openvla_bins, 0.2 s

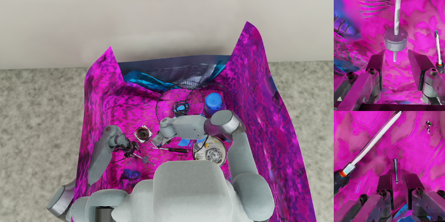R -29 178 1593, -13 31 94, -66 -74 15, 13. L -157 249 1483, 33 46 82, 47 -84 28, 29. Camera 1583, 0 -31 -95

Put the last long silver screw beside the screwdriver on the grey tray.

128 128 128 128 128 128 34 128 128 128 128 128 128 75
